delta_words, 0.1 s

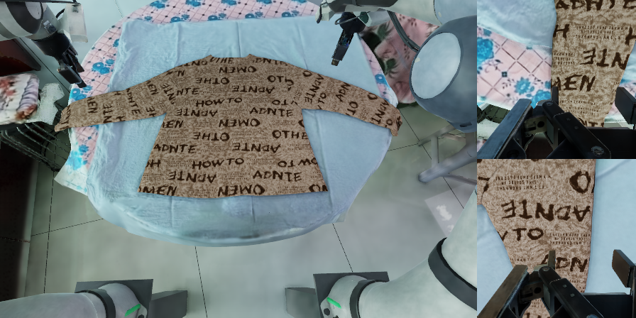R 332 590 662, 1 100 0, 41 -1 91, 64. L -491 585 562, 1 100 0, 36 0 -93, 64. Camera 718, 0 90 43, 100 0 0

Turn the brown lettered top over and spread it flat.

R right 5 up 23 near 48 ccw 2 tipleft 1 open 6 L right 17 up 21 near 38 tipright 1 open 5
